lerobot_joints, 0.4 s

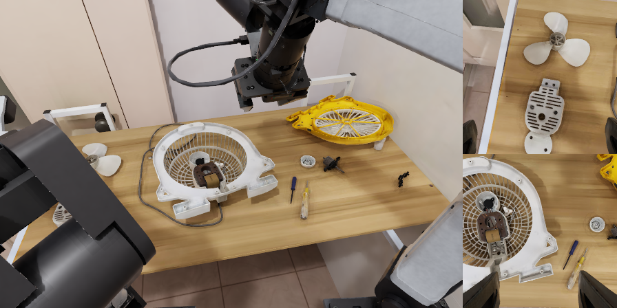R joints 43 88 98 -76 16 29, 281 -23 266, 48 7 -87, 17 -99 2, 60. L joints 53 65 59 -49 24 30, 227 411 198, 63 17 -75, 27 -96 1, 97. Camera -140 38 538, 73 0 -68, -4 -100 -4
{"right_j1.pos": 43.1, "right_j2.pos": 88.3, "right_j3.pos": 98.4, "right_j4.pos": -75.6, "right_j5.pos": 16.1, "right_j6.pos": 29.3, "right_grip.pos": 61, "left_j1.pos": 53.3, "left_j2.pos": 65.3, "left_j3.pos": 59.0, "left_j4.pos": -49.2, "left_j5.pos": 23.9, "left_j6.pos": 30.1, "left_grip.pos": 99}

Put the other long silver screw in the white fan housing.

{"done": true}
